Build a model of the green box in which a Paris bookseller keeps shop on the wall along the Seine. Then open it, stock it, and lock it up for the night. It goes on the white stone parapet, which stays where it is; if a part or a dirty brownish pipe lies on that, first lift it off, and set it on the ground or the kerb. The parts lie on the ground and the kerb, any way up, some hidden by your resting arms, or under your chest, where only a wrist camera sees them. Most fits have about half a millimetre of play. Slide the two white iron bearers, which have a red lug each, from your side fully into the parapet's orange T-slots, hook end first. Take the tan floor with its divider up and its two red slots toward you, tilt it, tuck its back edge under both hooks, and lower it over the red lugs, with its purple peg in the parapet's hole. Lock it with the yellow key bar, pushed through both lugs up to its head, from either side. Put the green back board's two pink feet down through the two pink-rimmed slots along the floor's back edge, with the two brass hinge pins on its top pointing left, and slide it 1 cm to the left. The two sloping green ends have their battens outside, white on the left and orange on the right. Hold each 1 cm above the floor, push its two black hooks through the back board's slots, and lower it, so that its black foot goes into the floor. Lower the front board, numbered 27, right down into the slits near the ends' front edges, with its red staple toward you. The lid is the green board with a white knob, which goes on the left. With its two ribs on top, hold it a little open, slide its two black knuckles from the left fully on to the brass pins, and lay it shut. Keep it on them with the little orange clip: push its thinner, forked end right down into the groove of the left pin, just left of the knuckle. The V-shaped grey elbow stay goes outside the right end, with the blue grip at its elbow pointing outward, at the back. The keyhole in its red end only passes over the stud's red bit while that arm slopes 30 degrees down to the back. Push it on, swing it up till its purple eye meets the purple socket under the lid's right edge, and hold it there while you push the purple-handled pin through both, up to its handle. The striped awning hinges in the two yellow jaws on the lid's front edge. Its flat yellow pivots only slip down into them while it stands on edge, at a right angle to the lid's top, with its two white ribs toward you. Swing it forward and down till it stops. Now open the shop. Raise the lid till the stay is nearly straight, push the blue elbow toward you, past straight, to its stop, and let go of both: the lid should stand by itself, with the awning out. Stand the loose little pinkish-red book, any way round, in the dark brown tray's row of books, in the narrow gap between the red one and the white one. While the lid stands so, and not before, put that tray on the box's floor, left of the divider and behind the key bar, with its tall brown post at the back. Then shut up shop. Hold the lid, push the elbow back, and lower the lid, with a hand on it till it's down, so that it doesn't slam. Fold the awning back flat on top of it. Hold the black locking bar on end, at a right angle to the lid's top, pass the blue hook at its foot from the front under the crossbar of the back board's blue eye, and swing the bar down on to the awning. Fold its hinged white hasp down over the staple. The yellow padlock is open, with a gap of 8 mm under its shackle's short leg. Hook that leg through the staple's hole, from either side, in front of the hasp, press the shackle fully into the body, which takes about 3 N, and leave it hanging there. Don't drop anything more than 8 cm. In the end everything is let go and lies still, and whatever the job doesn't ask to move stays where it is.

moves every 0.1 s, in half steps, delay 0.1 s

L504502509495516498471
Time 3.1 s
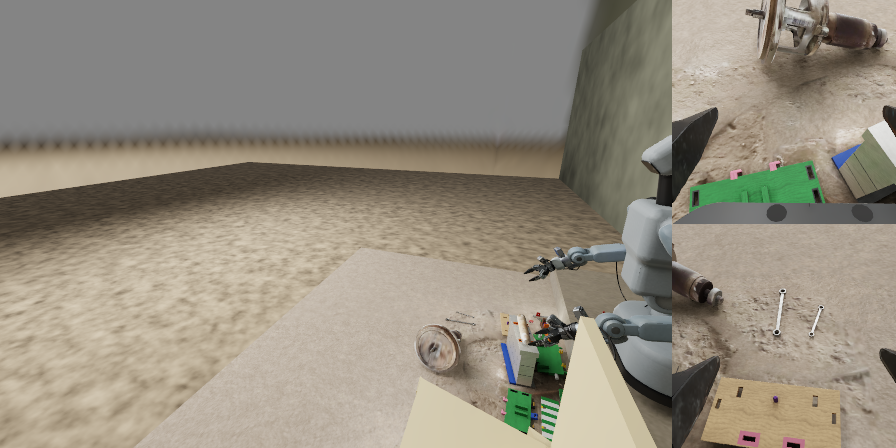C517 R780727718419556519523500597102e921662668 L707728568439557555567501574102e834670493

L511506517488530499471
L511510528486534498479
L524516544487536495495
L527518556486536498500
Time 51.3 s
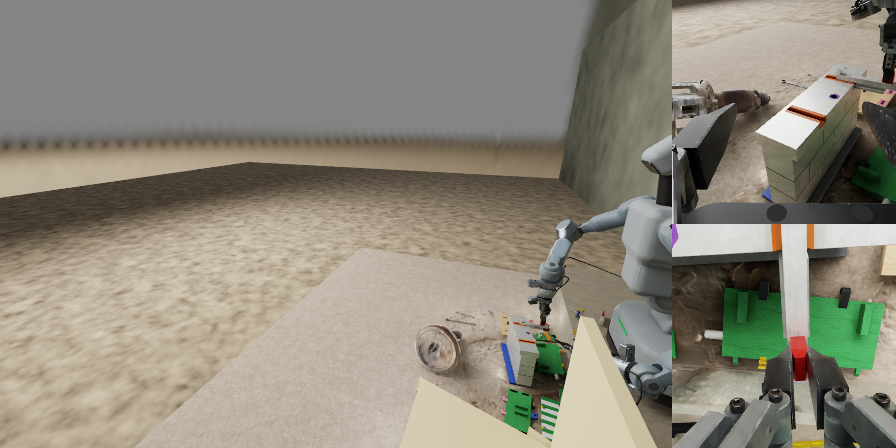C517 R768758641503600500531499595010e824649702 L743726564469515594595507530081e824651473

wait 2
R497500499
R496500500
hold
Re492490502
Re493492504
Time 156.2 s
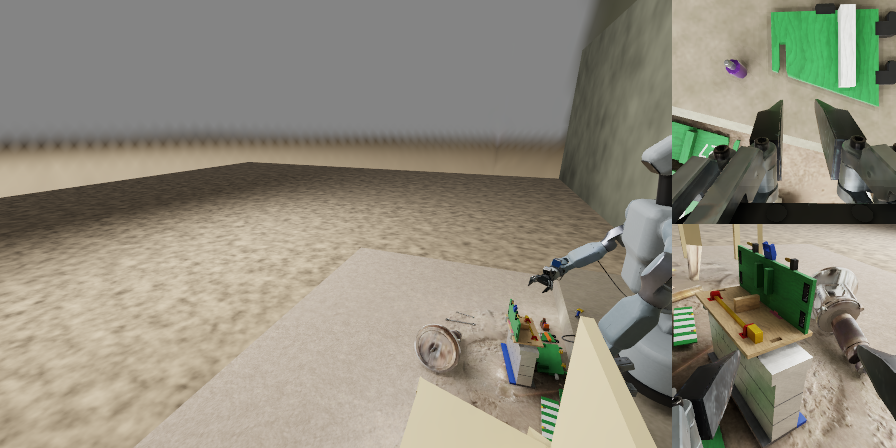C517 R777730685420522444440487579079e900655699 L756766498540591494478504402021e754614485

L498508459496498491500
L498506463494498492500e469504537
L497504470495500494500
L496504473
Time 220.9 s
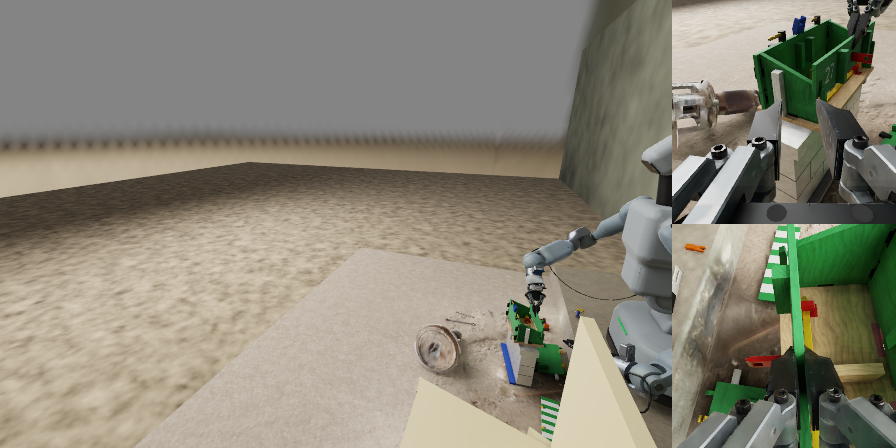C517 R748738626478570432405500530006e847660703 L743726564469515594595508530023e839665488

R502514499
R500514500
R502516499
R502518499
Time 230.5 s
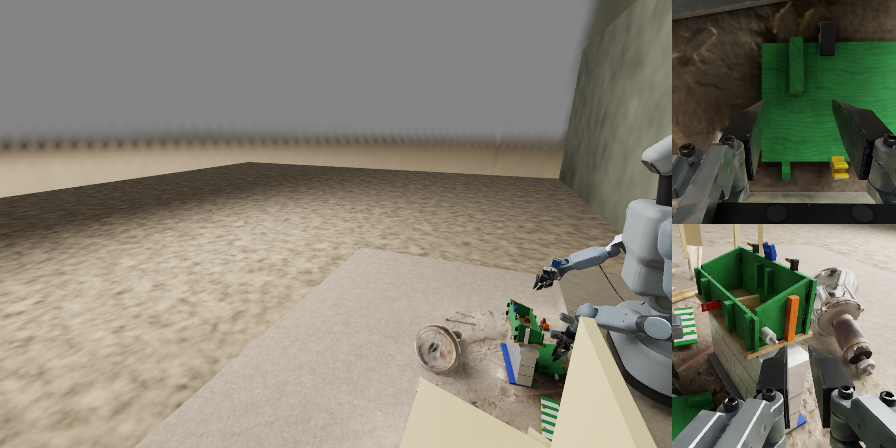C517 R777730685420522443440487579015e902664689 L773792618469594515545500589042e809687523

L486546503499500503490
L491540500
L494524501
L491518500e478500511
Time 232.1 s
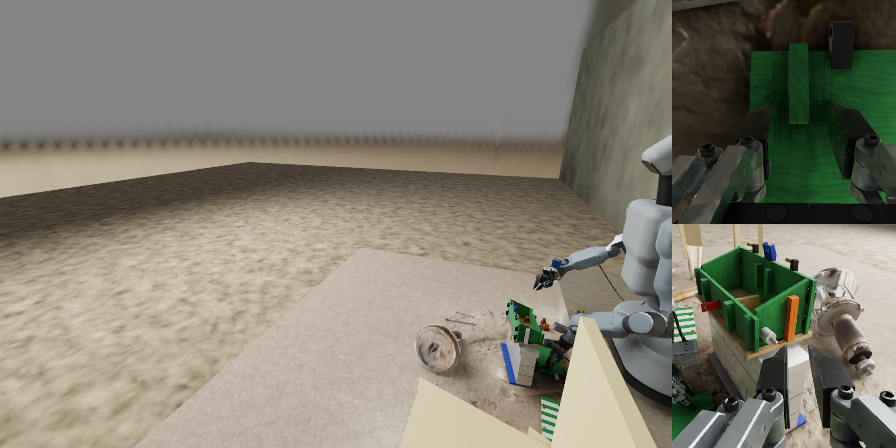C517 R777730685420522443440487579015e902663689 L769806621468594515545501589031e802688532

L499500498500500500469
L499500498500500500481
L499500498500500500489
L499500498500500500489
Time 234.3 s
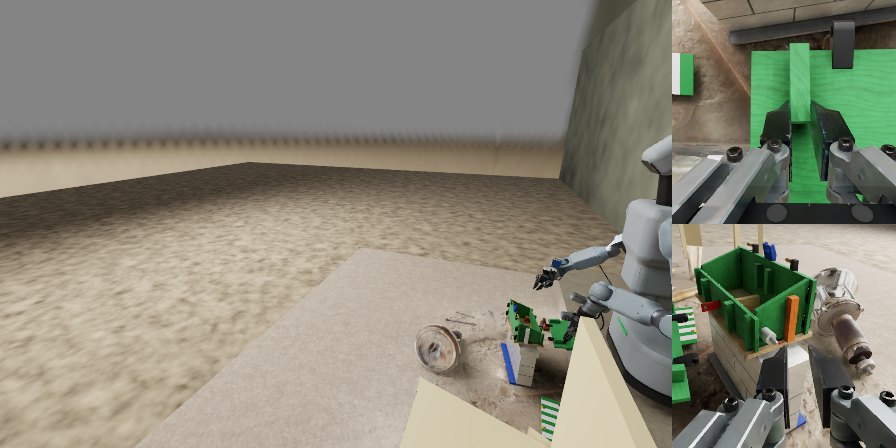C517 R777730685420522443440487579015e902663689 L767753599468594513543502590012e798674498

L447402459508486507490e472452447
L432408462509486514490e466452454
L425412470508488516490
L416422483508492521490
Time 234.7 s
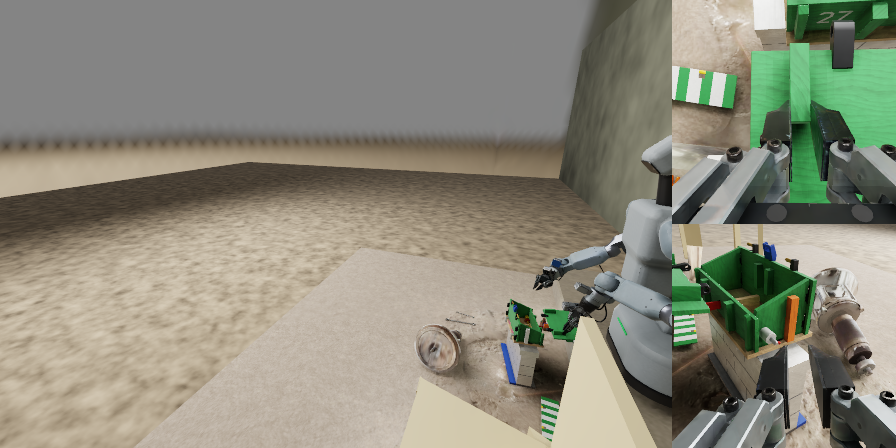C517 R777730685420522443440487579015e902663689 L756734590461591514534500594012e793665488

L410426497509494527490
L419454522506496522490
L438484541503498512490
L449498542502498508490
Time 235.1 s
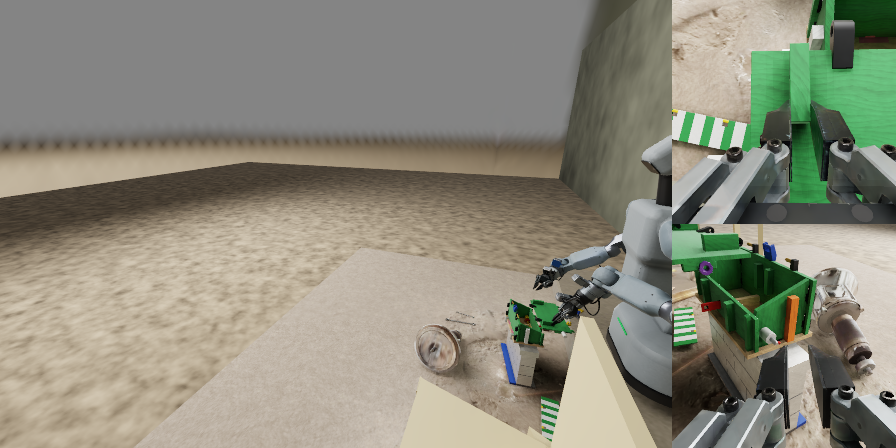C517 R777730685420522443440487579015e902663689 L740723590448584516530501595012e790662487

L463500529499500507490
L470508521
L474514515
L475514512
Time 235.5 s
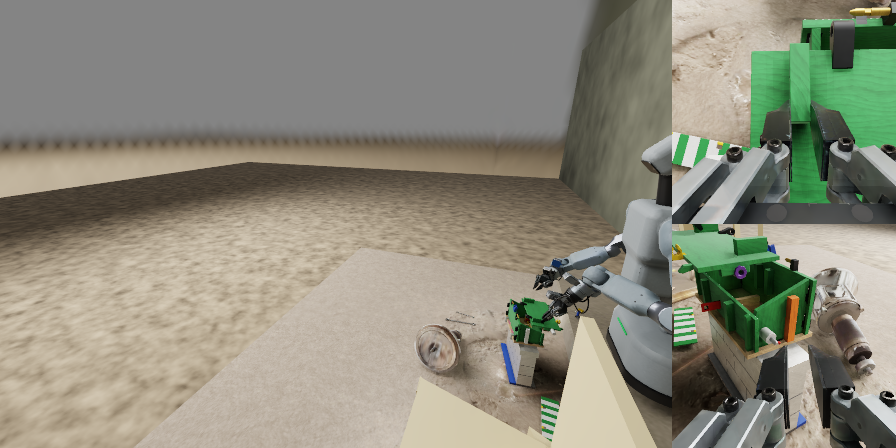C517 R777730685420522443440487579015e902663689 L733724596445582516530502595012e788667493

L484510508
L487508506
L488508508
L486508509
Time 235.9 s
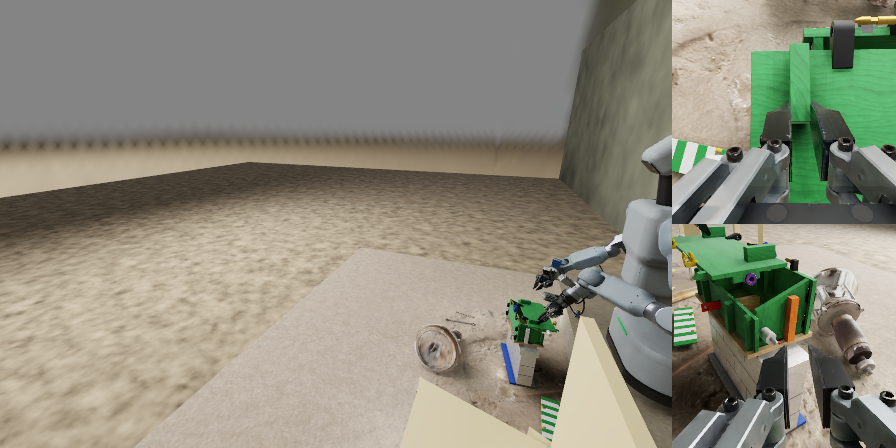C517 R777730685420522443440487579015e902663689 L730727597445582515530502595012e786667494

L486508507e484496503
L486508507e484494503
L487506506
L495504504
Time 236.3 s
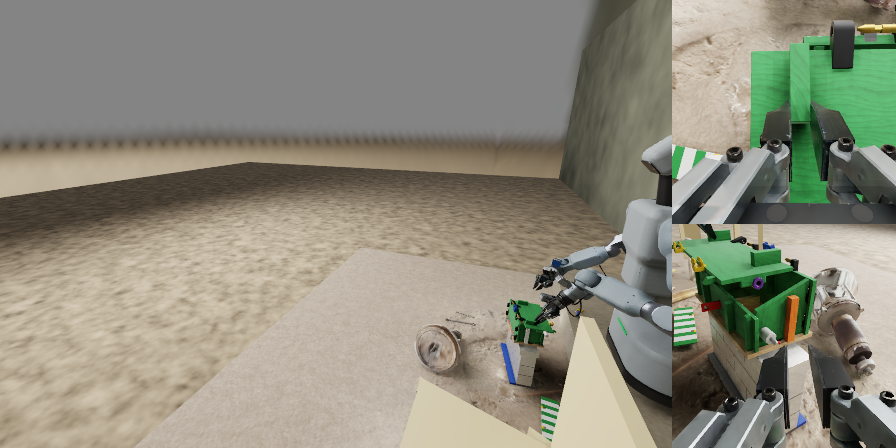C517 R777730685420522443440487579015e902663689 L727728598444582515530503595012e784667495

L499500503
L500498504
L500498504
L500498504
L500498504
L500498504
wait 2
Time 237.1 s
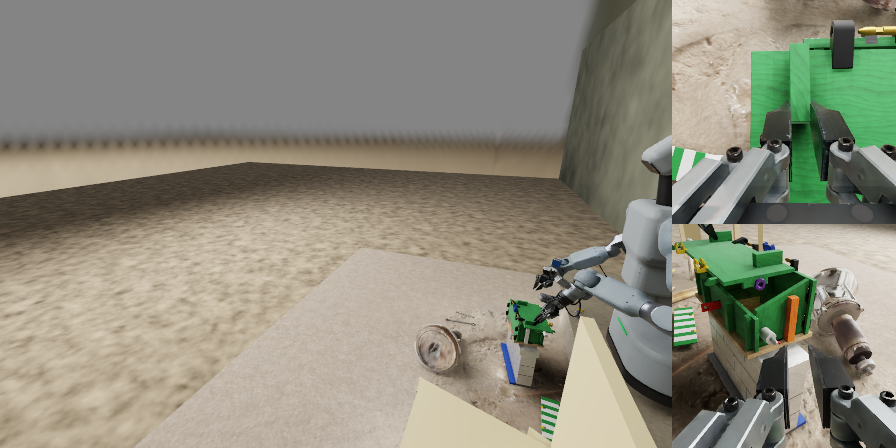C517 R777730685420522443440487579015e902663689 L727728598444582516530502595012e784667496

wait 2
L497506499502500504490
L496512500503500505490
L497514495
L499508494
L498502496
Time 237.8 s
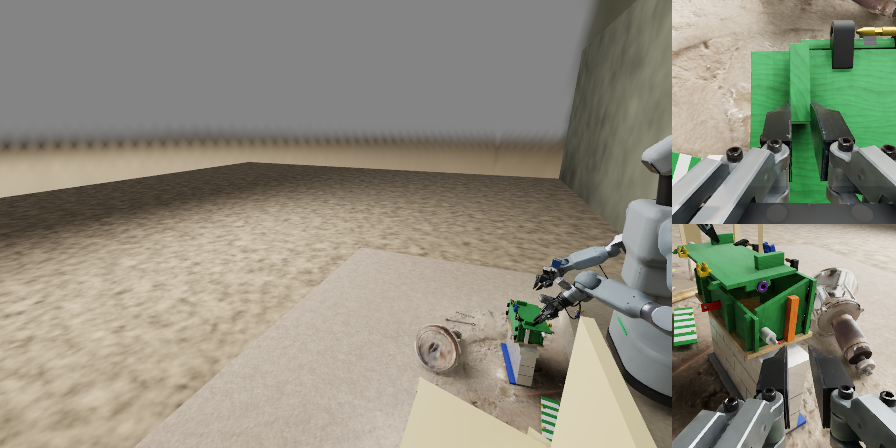C517 R777730685420522443440487579015e902663689 L727730599443580517530502595012e785667495

hold
hold
L498502496
L498502496
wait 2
L501502502
L501500506
L503500510
L503500510
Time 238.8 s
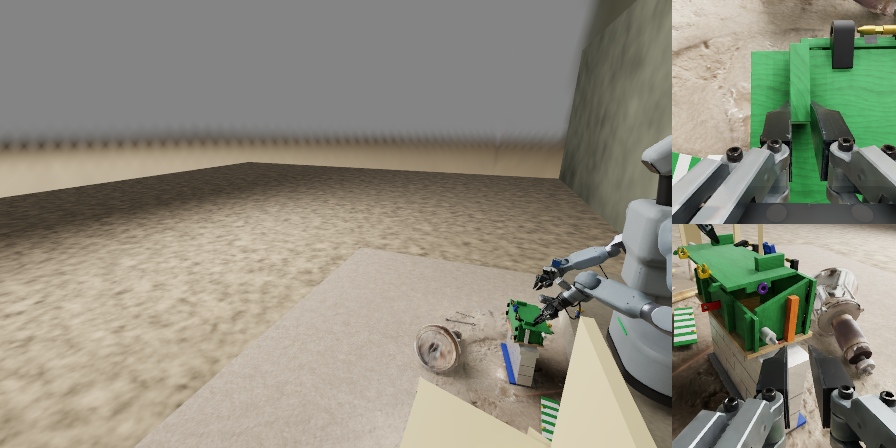C517 R777730685420522443440487579015e902663689 L727730599443580517530502595012e785668496

L503500512
L503500512
L503500512
L504500513
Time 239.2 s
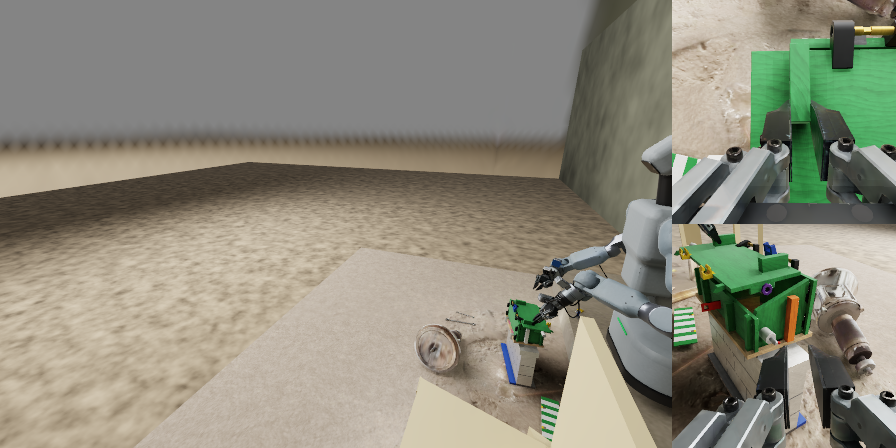C517 R777730685420522443440487579015e902663689 L727730601442580516530502595012e785669498

L507502514
L507502514
L504502513
L505502515
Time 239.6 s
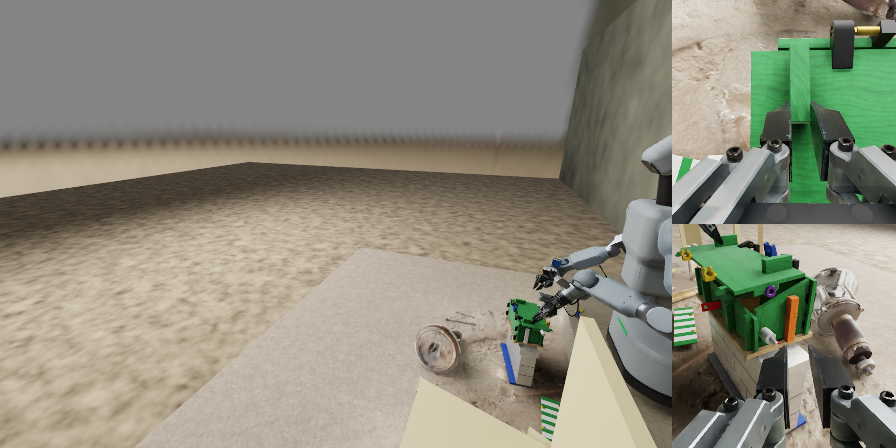C517 R777730685420522443440487579015e902663689 L728730603442580517530502595012e785671500

L507502514
L508502516
L511502522
L511502523
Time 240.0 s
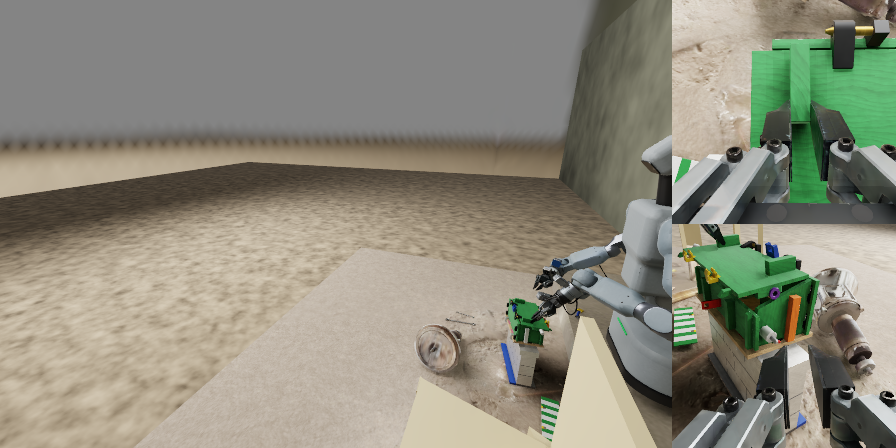C517 R777730685420522443440487579015e902663689 L728730606442580516530502596012e785672502

L504500509
hold
hold
hold
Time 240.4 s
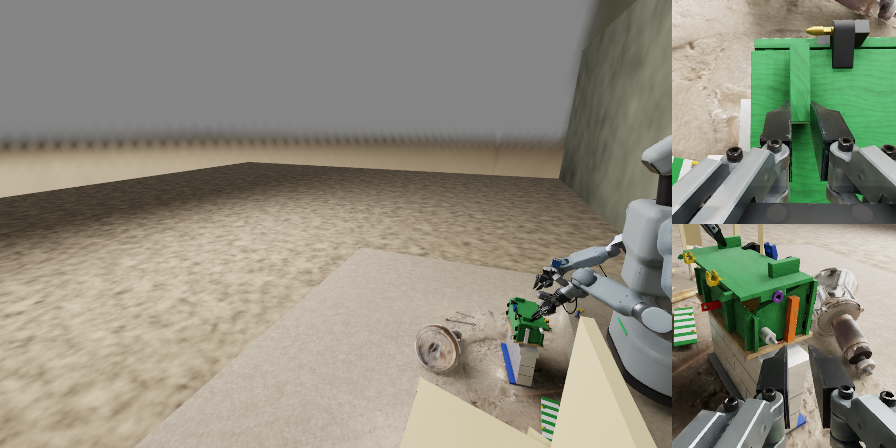C517 R777730685420522443440487579015e902663689 L729730608442580517530502595012e785673504

L498504501503500505490
L497506499505502511490
L498508496504500513490
L499508498505500515490
L500510500506500517490
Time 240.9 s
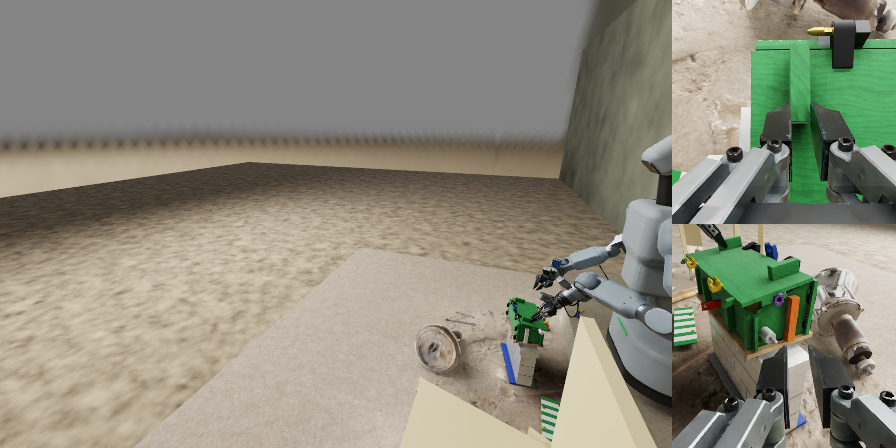C517 R777730685420522443440487579015e902663689 L729731608436574519530501595012e787673502

L500510500506500517490e527504491
L500510500506500517490e528506493
L499510498506498517490
L499506498503500510490
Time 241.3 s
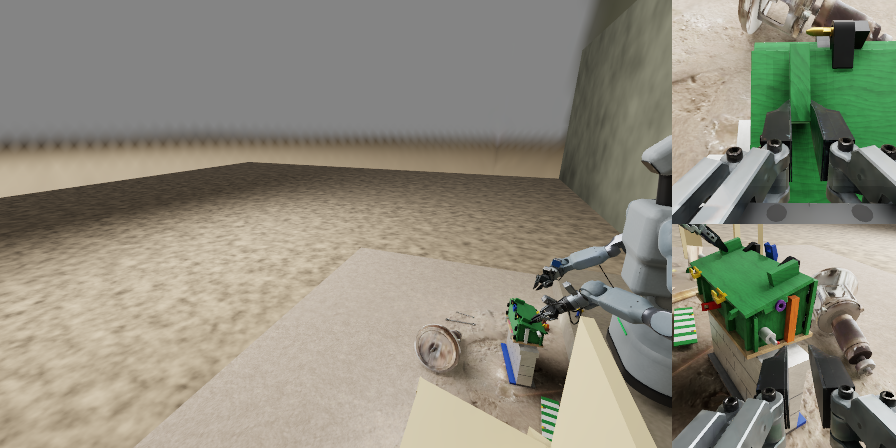C517 R777730685420522443440487579015e902663689 L729733608427564522530501595012e791673500

hold
hold
hold
L500500500500500500514
L500500500500500500510
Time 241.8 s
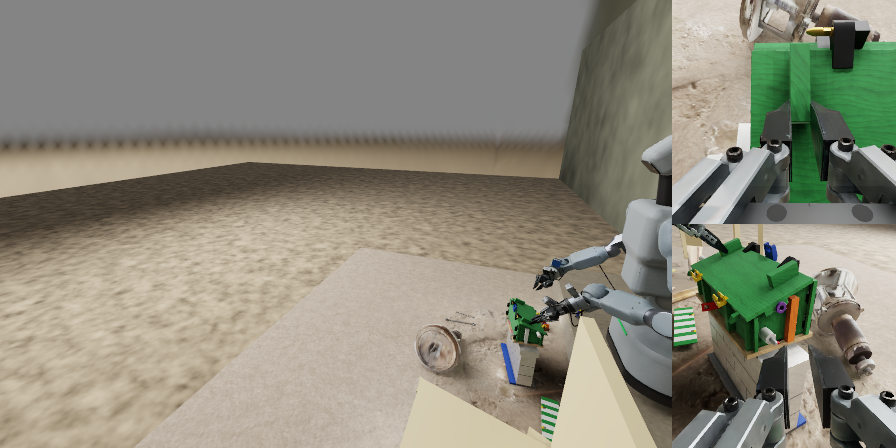C517 R777730685420522443440487579015e902663689 L729733608425562523530501595012e792673500

L500500500500500500508
hold
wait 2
L521482492
L542464486
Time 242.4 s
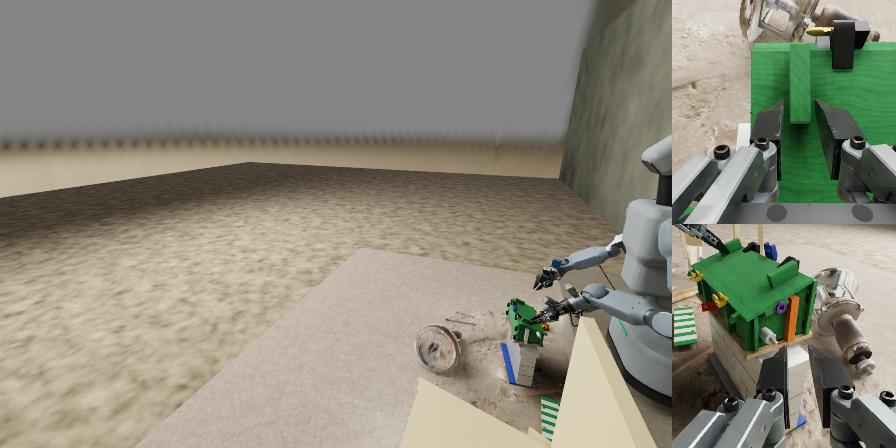C517 R777730685420522443440487579015e902663689 L729732607425562523530501595021e792672498

L546466466506502499500
L536474447513504500500
L520486450509504500500
L518500451507504501500
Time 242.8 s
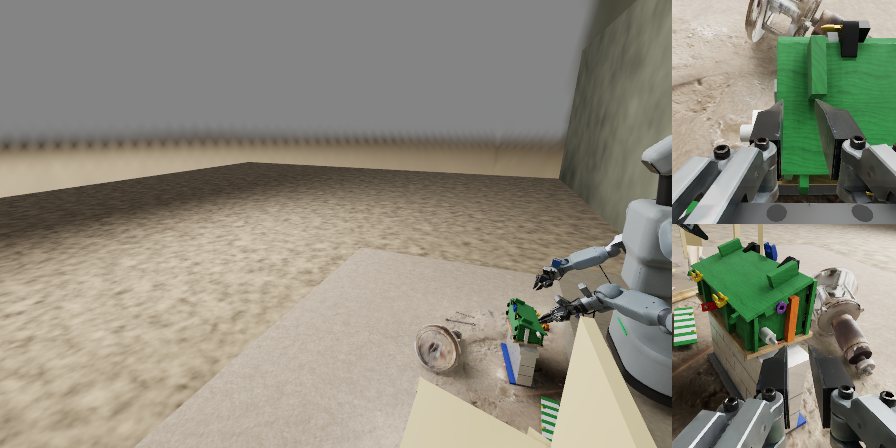C517 R777730685420522443440487579015e902663689 L736727600425560527531497595021e794665489

L518508442510504502500e511442441
L525520428507504501500
L517512454
L518516455
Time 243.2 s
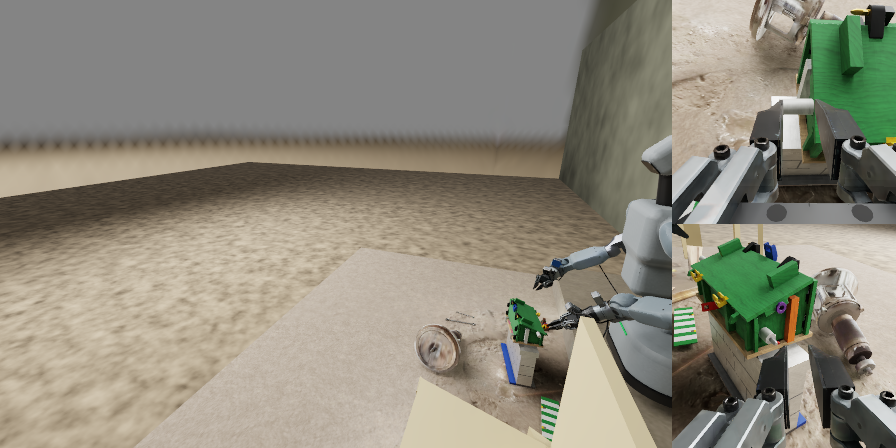C517 R777730685420522443440487579015e902663689 L740728589425558533534491594021e795654478

L523520447503502501500
L530530434503504501500
L522524454
L525526456497502499500
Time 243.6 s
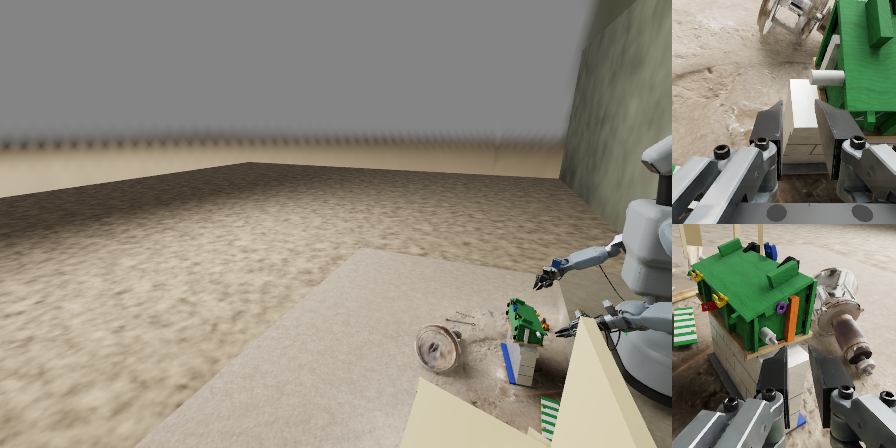C517 R777730685420522443440487579015e902663689 L744731579425556535536489593021e795645472

L529528450497502499500
L537542435496504497500
L525526459
L524528457495502498500
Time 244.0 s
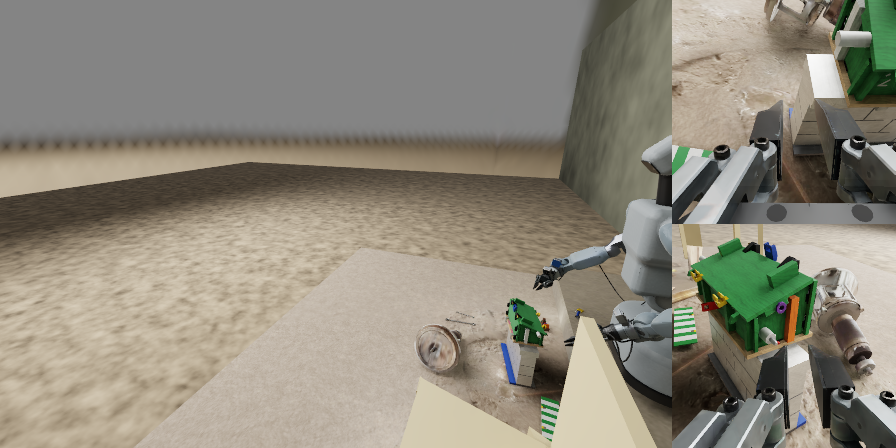C517 R777730685420522443440487579015e902663689 L749736570426556537538489592021e795640469

L530530452497504499500
L538542437495504498500
L525530456
L525528461495502498500
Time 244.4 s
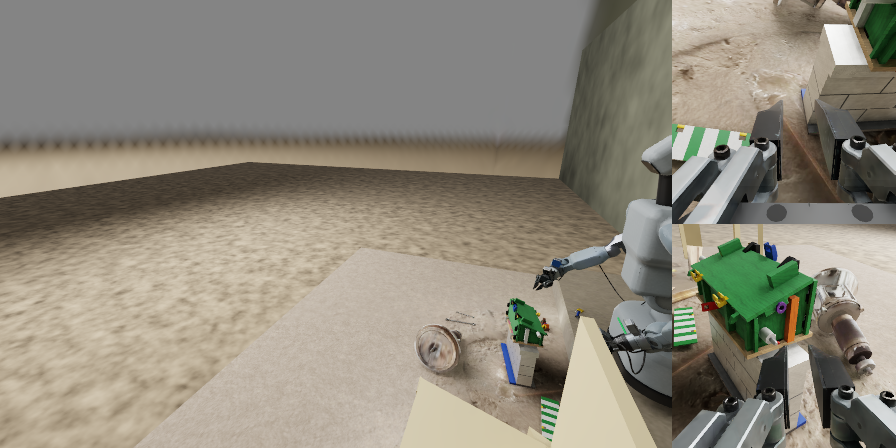C517 R777730685420522443440487579015e902663689 L754742561427557537540491591021e795637468

L529532455496504497500
L540544440493506495500
L526530458494502496500e522492491
L525530461494502496500e525494492
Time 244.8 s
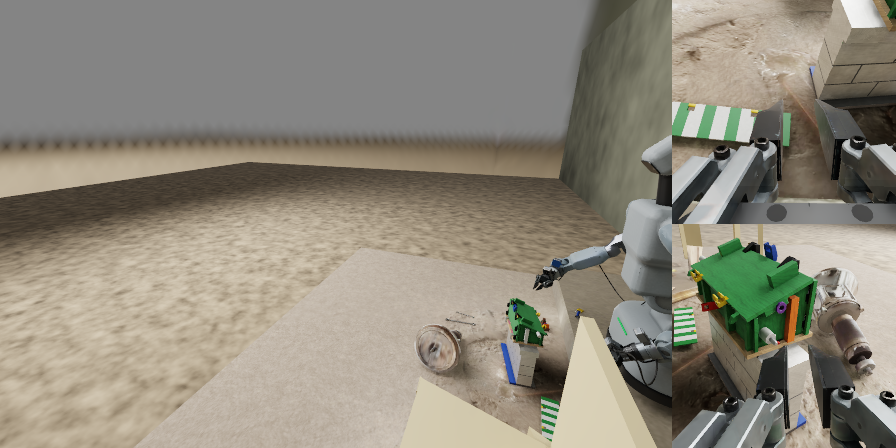C517 R777730685420522443440487579015e902663689 L760748553429560538542493590021e796635467

L529534455493504495500
L536542442490504494500
L525528461494502496500
L529530464492504493500
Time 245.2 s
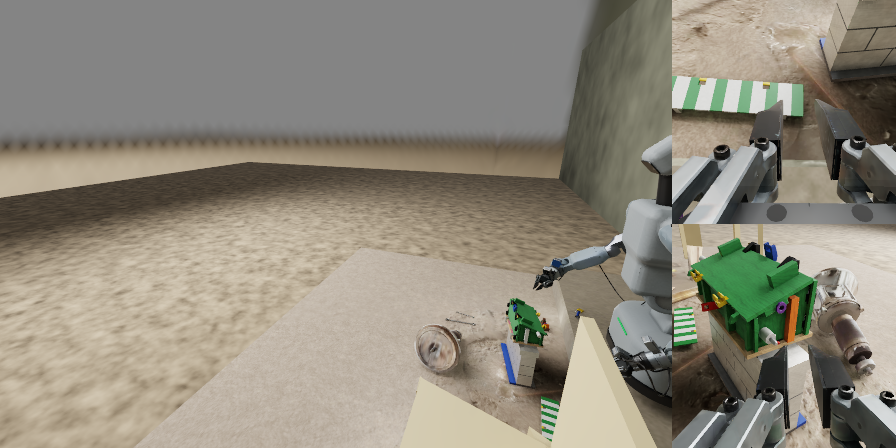C517 R777730685420522443440487579015e902663689 L765754545432563537545495589021e799634465

L535536458489506492500e517492494
L541544447487506491500e519492493
L525528461492502493500
L519524471491504491500
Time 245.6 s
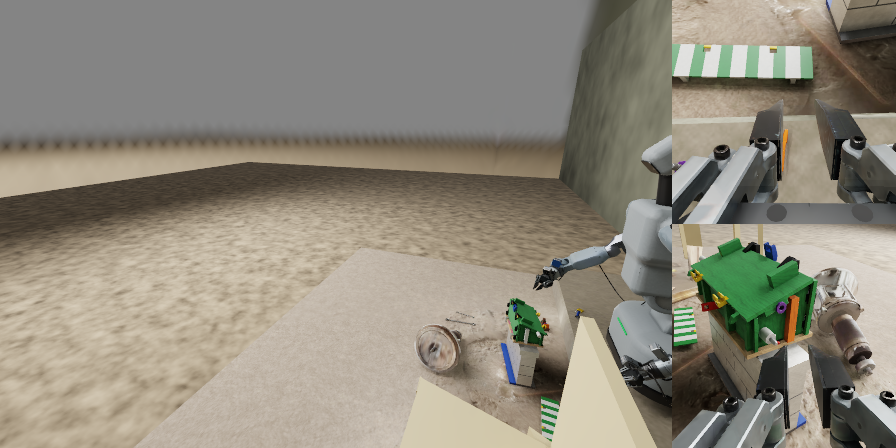C517 R777730685420522443440487579015e902663689 L772761537437569535548498588021e801633465

L523526473488506488500
L524526471488506488500
L519520480493504490500e507492496
L515518481494502492500e510496497
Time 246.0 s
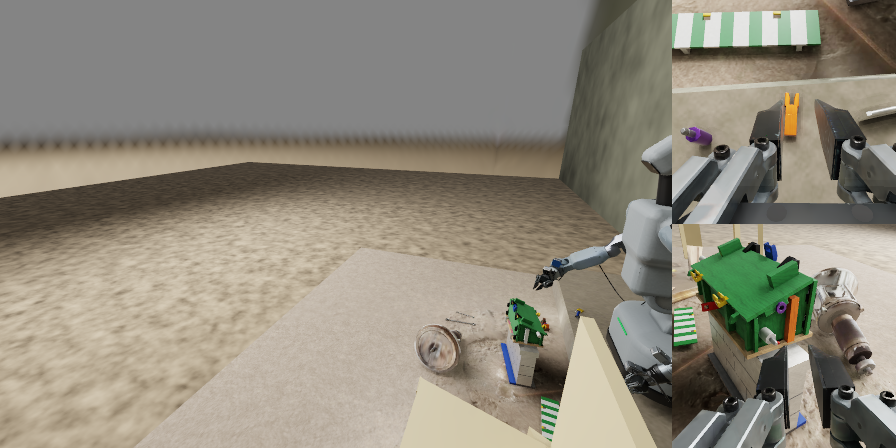C517 R777730685420522443440487579015e902663689 L777766533444576533551501586021e799631464

L508510485496500495500
L506508490495502494500
L509510491491502491500
L507508496493502490500
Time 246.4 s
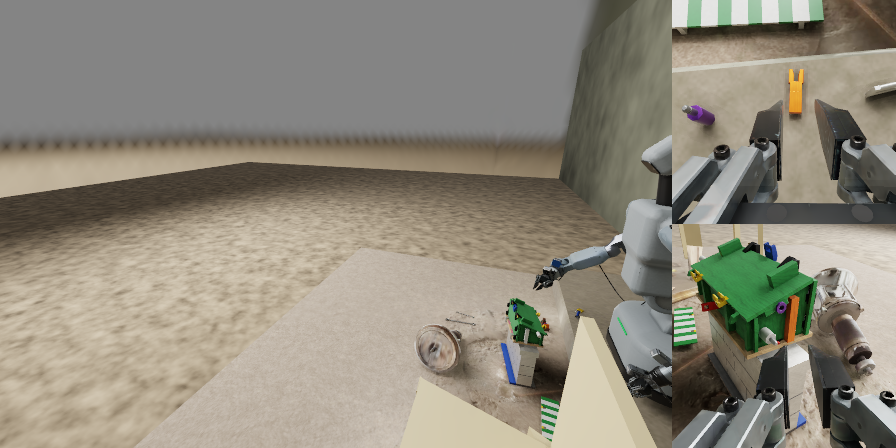C517 R777730685420522443440487579015e902663689 L779769530449581530553502585021e800630464

L508508498495502489500
L509508496493504490500
L506506499494504492500
hold
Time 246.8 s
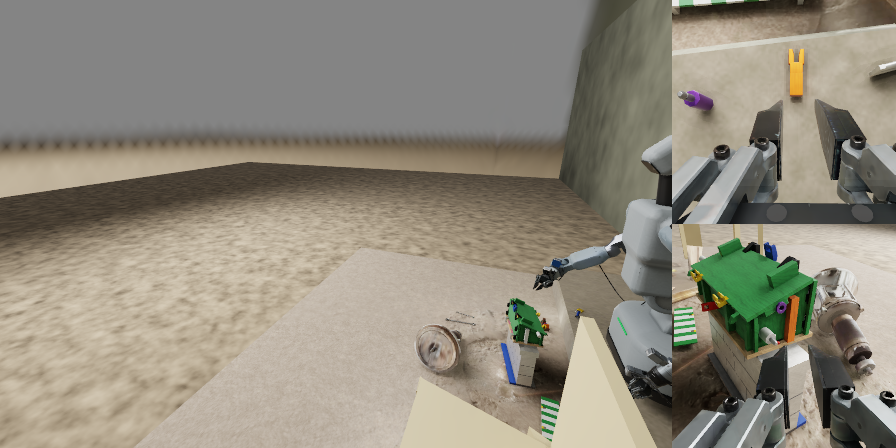C517 R777730685420522443440487579015e902663689 L781771529456586527555502584021e798629464

hold
hold
hold
L491522504
L482538509
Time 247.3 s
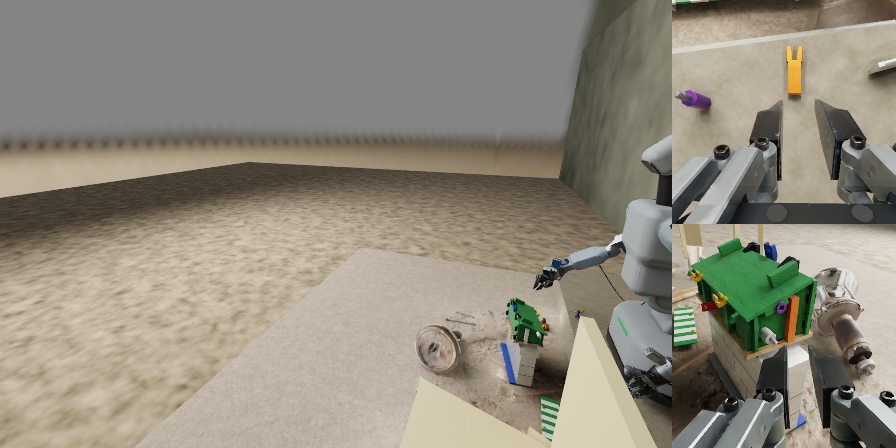C517 R777730685420522443440487579015e902663689 L781771529457586527556502583021e797629464

L478542506
L480528501
L485522501
L486520503
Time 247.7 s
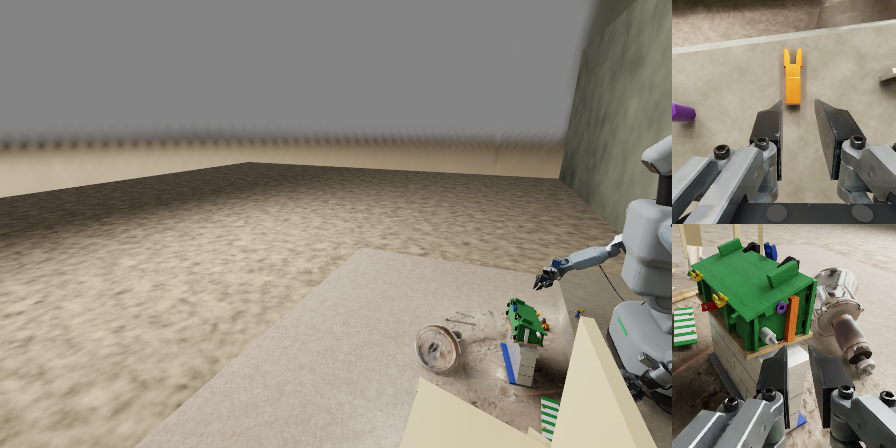C517 R777730685420522443440487579015e902663689 L778778531457586527556502583021e800635466

L487520504
L487516502
L490512498500502500500
L491510500
